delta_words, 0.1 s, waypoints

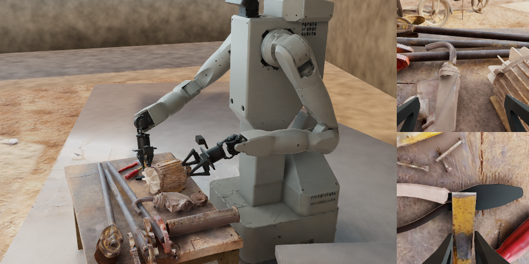R -236 855 1859, 11 95 -30, -95 1 -32, 23. L -40 741 1609, -88 37 -30, -33 -1 95, 89. Camera 889, 0 34 94, 100 0 0

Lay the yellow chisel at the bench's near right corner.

R right 8 up 33 away 14 cw 1 tipleft 1 close 23 L up 2 near 1
